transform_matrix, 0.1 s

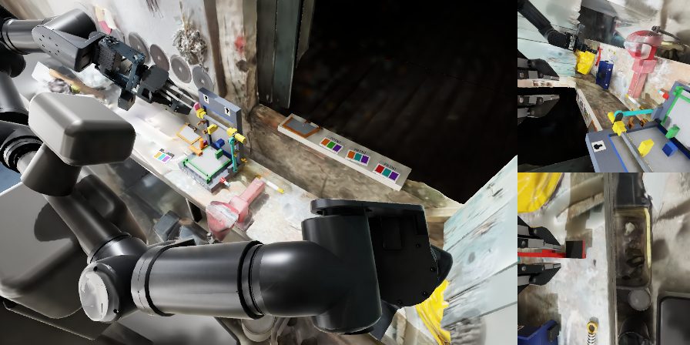R 394 -562 56, 20 0 -98, 1 100 0, 19. L 351 77 369, 40 -74 -54, 88 47 0, 20. Camera 12 -461 824, 48 41 -77, 65 -76 0
right matrix: -0.980 0.013 0.198 0.394 0.014 1.000 0.002 -0.562 -0.198 0.004 -0.980 0.056; gripper: 0.019
left matrix: -0.255 0.881 0.398 0.351 0.476 0.473 -0.741 0.077 -0.842 0.001 -0.540 0.369; gripper: 0.020

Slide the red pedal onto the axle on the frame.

right matrix: -0.980 0.014 0.196 0.394 0.014 1.000 -0.001 -0.564 -0.196 0.002 -0.981 0.054
left matrix: -0.255 0.881 0.398 0.351 0.477 0.473 -0.741 0.077 -0.841 0.001 -0.540 0.368; gripper: 0.021
